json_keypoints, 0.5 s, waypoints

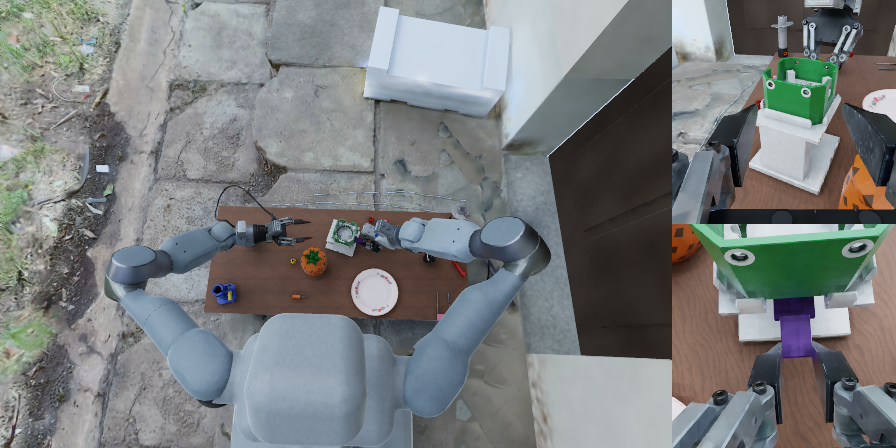R 434 -118 218, 15 48 -86, 95 -30 0, 19. L 444 74 310, 16 -97 -18, -99 -16 0, 55. Camera 70 -38 1529, 31 1 -95, 3 -100 0
{"right": {"points": [415.7, -176.4, 321.8, 415.5, -112.4, 218.4, 452.9, -124.2, 218.4]}, "left": {"points": [424.2, 190.3, 331.3, 406.7, 67.6, 309.9, 480.8, 80.0, 310.0]}}

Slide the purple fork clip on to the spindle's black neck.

{"right": {"points": [418.8, -166.0, 323.8, 424.7, -103.3, 220.7, 450.9, -111.7, 220.8]}, "left": {"points": [424.3, 190.4, 331.1, 406.6, 67.7, 309.8, 481.0, 80.1, 309.9]}}
